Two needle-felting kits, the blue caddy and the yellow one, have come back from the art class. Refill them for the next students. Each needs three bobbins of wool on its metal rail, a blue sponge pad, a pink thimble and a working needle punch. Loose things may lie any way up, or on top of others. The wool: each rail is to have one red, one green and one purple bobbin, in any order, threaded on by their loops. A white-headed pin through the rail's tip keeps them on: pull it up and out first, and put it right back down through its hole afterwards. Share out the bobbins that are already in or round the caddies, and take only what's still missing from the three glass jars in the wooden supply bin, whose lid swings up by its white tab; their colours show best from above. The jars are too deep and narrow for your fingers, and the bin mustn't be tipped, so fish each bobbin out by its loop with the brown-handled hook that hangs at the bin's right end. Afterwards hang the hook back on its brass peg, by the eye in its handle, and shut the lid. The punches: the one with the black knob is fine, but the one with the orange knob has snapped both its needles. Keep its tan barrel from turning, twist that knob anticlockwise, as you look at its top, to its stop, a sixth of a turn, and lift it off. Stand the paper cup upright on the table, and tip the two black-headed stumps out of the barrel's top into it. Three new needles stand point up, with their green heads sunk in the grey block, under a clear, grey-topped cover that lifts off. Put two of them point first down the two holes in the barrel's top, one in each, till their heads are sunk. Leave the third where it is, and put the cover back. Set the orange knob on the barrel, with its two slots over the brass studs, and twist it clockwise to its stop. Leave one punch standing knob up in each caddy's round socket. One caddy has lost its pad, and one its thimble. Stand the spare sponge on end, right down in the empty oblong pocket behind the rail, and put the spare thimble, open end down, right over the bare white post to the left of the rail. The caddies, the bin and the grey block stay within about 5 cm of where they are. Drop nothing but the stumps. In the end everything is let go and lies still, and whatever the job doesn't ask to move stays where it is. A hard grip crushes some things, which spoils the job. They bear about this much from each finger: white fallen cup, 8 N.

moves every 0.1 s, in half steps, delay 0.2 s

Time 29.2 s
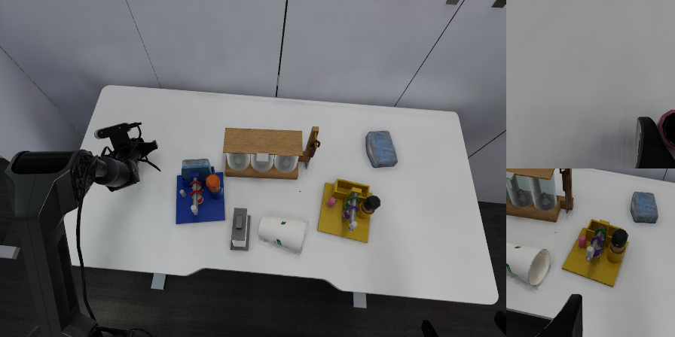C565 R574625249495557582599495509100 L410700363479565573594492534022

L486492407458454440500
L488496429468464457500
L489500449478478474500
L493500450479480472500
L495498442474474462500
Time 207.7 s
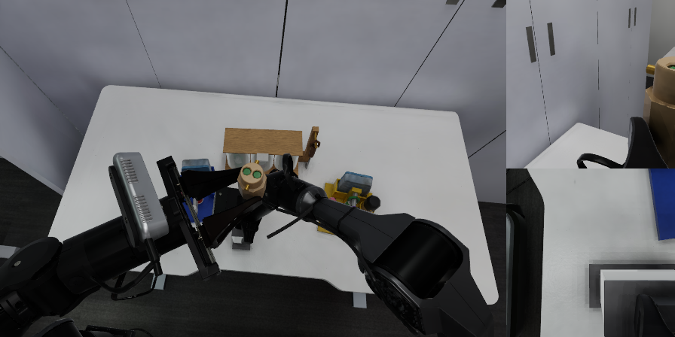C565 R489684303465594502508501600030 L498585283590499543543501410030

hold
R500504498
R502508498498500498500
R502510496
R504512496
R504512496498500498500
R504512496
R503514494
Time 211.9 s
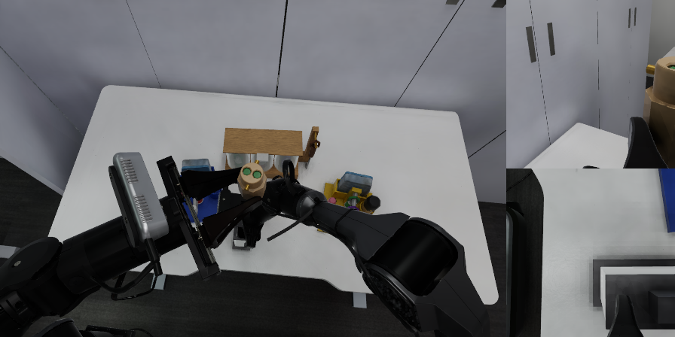C565 R490687302465594503509500600052 L498585283590499543543501410030

R529462536499566512500
R528474544500574518500
R529478550500576522500
R531486553502576524500
R533496553502578526500
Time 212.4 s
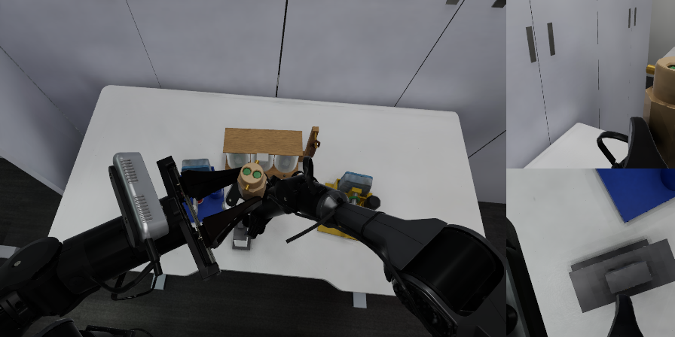C565 R497680307463592515545503589052 L498585283590499543543501410030

R539514553502578526500
R543528552502580526500
R538530543504564520500
R531530531501548514500
R538534523501540506500
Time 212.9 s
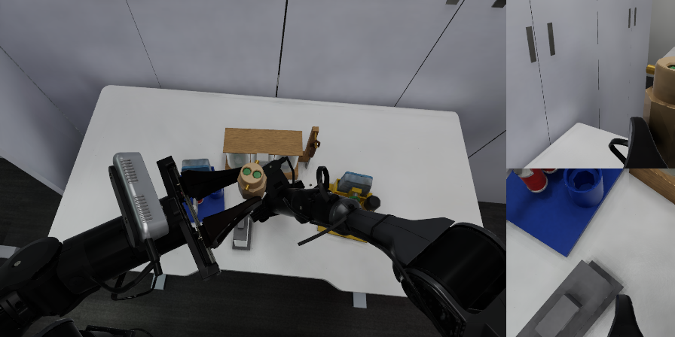C565 R505684315464586537583511555052 L498585283590499543543501410030

R548538522500540502500
R576550517501548494500
R598556513501554486500
R615558504500556478505
R620554495500554476505
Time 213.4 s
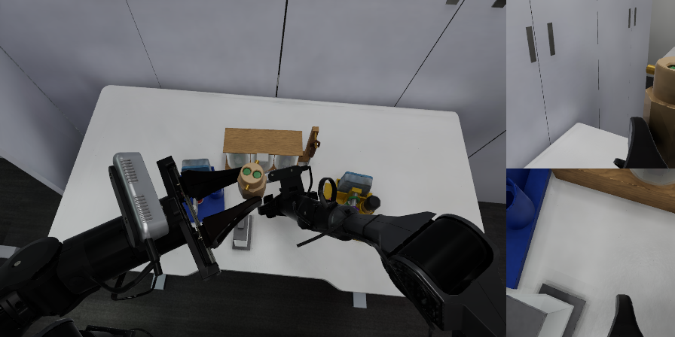C565 R515693319476585547596512526052 L498585283590499543543501410030

R580534497501534484500
R538514501501516492500
R509500505
R498496504
R496496504
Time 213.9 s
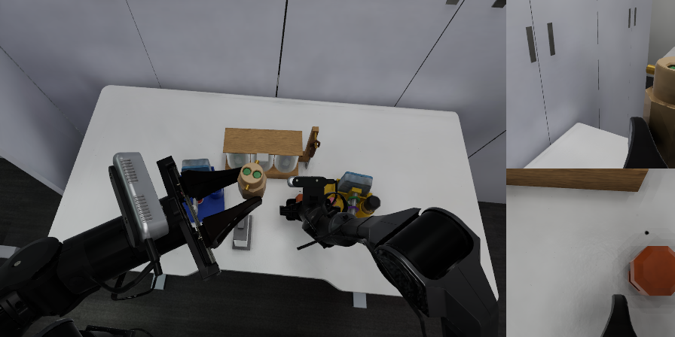C565 R533701318501586550600500499056 L498585283590499543543501410030

R496496504
R496496504
R496496504
R496496504
R496498504
R496498504
R496498504
R496496504
R496496504
R496498504
R496498504
R496496504
R496496504
R496498504
R496498504
R496496504
R496496504
R496498504
R496498504
R496496504
R496496504
R496498504
R495512514
R496522522
R496524524
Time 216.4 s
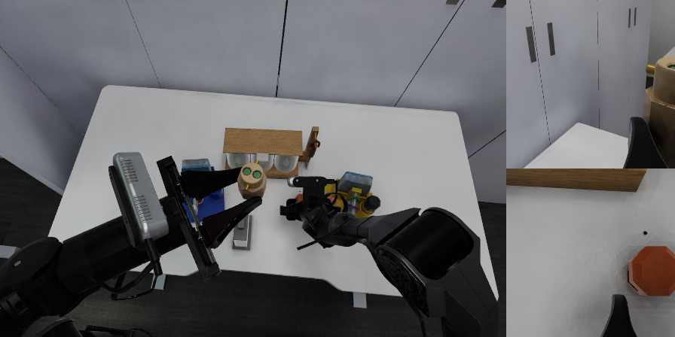C565 R533701318501586550600499499056 L498585283590499543543501410030

R494520527
R492516525502498504500
R490516523
R490514521
R489510517
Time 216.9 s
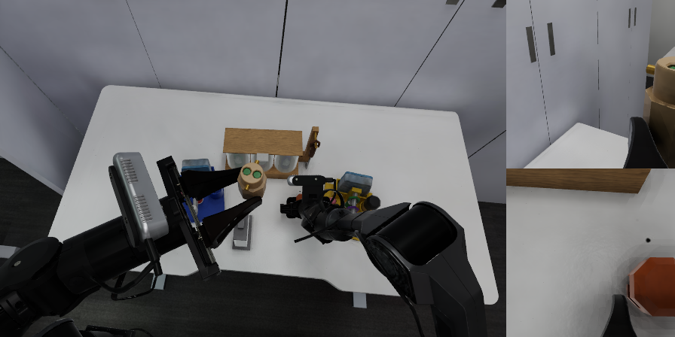C565 R534707321502587550600499499056 L498585283590499543543501410030

R491510517
R491510517
R489512517
R489508513
R491502509
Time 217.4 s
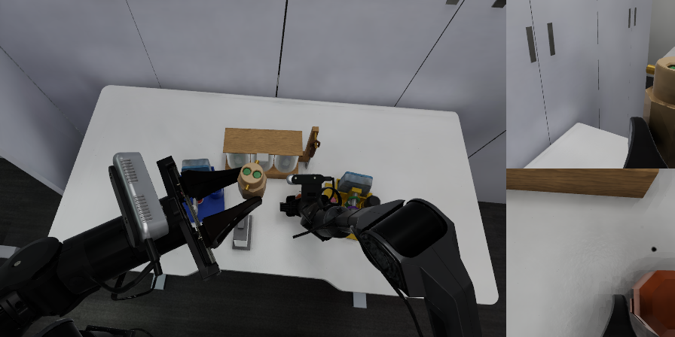C565 R534710323502586550600499500056 L498585283590499543543501410030

R491498507
R491498507
R491498507
R491498507
R491498507
R491498507
R491498507
R491498507
R491498507
R491498507
R491498507
R491498507
R491498507
R491498507
R491498507
R492498505
R494500503
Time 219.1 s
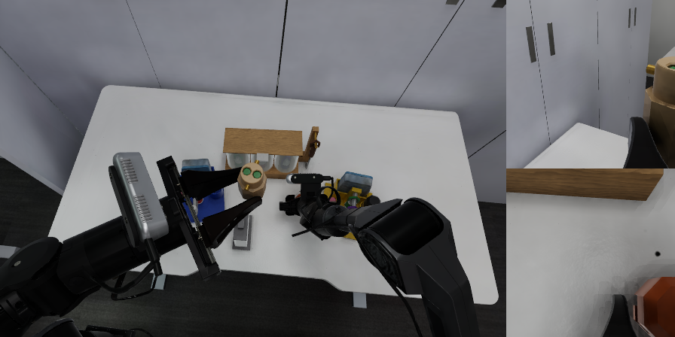C565 R534710324501586551600499500056 L498585283590499543543501410030

hold
hold
R498500500500498500460
R498500500500498500460
R498500500500500500460
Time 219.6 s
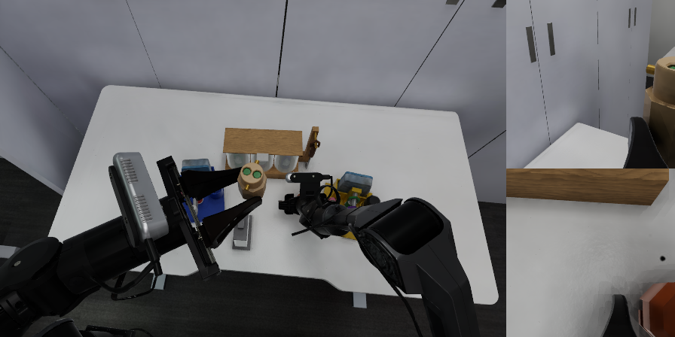C565 R533710324500586551600500500049 L498585283590499543543501410030

R500500500500500500467
R500500500500500500467
R500500500500500502467
hold
hold
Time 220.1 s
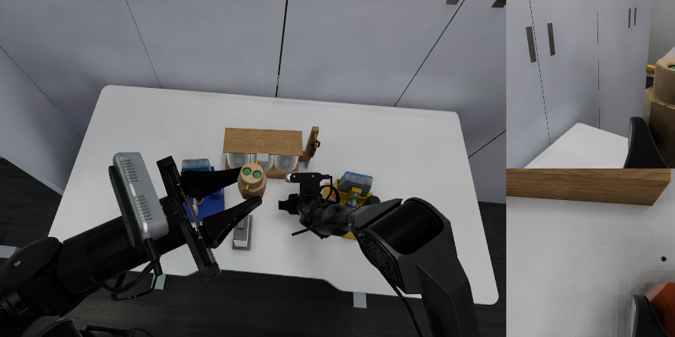C565 R533710324500586551600500500035 L498585283590499543543501410030

hold
R500502496
hold
hold
hold
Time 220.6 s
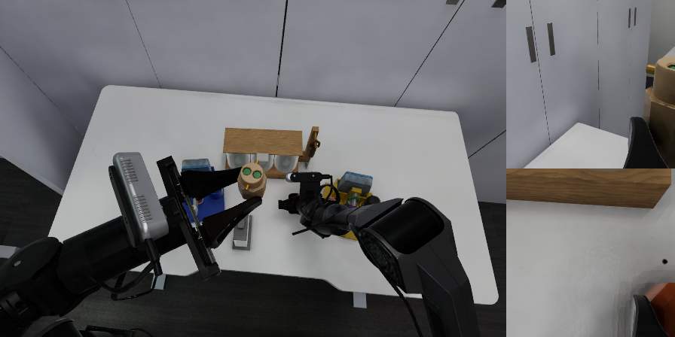C565 R533710325499586551600501500035 L498585283590499543543501410030

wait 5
L486488525502488500490
L474474551506476497490
L471472559506470497490
L462474570504464500490
L457480576502462504490
L462488568500468504490
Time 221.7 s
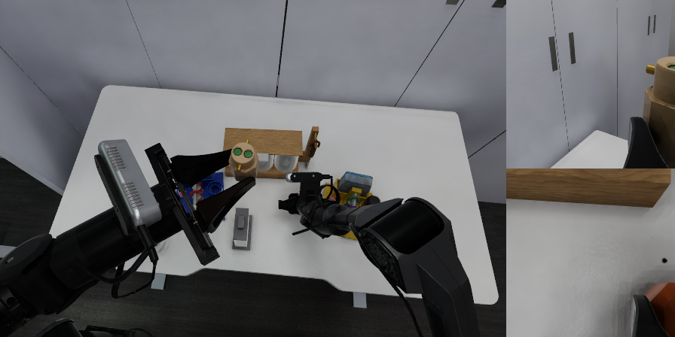C565 R533710325499586551600501500035 L495580289585496552552503415030

L456496570495466509490
L450500573491464511490
L459504560491470511490
L468510545489478513490
L475516534487484513490
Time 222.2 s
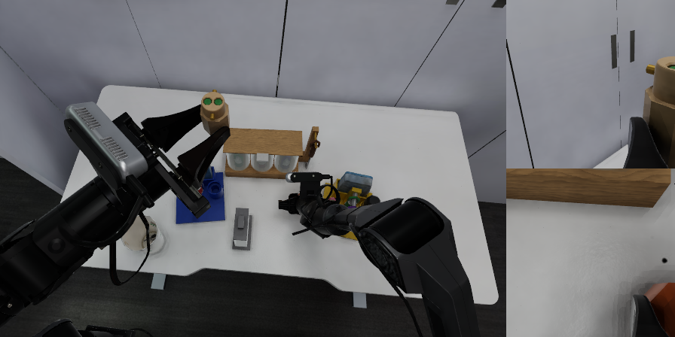C565 R533710325499586551600501500035 L486576302571499570570504429030

L475518534485486515490
L475518534485486515490
L486514521485496515490
L499510508485506513490
L508508497485514511490
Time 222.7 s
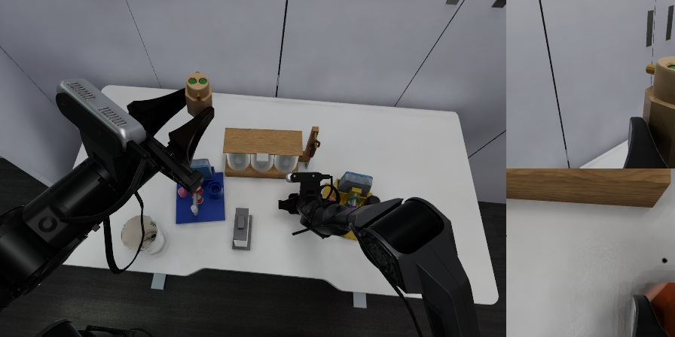C565 R533710325499586551600501500035 L481578308562510578578505437030

L513506493485518511490
L521494486495520507490
L525486484500520502490
R498470496 L524478482504520500490
R495440494 L524476482506522499490
